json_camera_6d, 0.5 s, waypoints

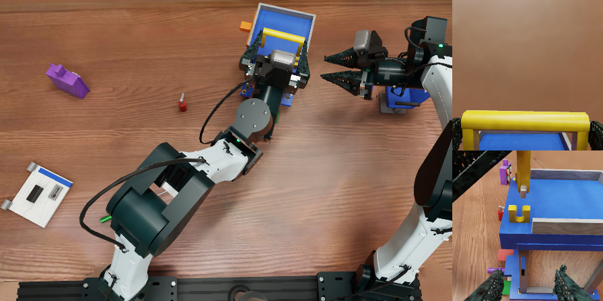R 217 -171 798, -92 -14 36, 26 -93 28, 33. L 107 -209 734, 27 -96 6, 96 26 -7, 79. Camera 899, 0 -33 -95
{"right": {"position": [0.217, -0.171, 0.798], "rotation": [-0.296, -0.350, -0.889, 0.256, -0.925, 0.279], "gripper": 0.033}, "left": {"position": [0.107, -0.209, 0.734], "rotation": [-0.056, -0.073, -0.996, 0.961, 0.265, -0.074], "gripper": 0.079}}

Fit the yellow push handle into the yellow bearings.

{"right": {"position": [0.220, -0.161, 0.813], "rotation": [-0.196, -0.364, -0.911, 0.246, -0.917, 0.313], "gripper": 0.033}, "left": {"position": [0.100, -0.207, 0.731], "rotation": [-0.055, -0.068, -0.996, 0.966, 0.251, -0.070], "gripper": 0.069}}
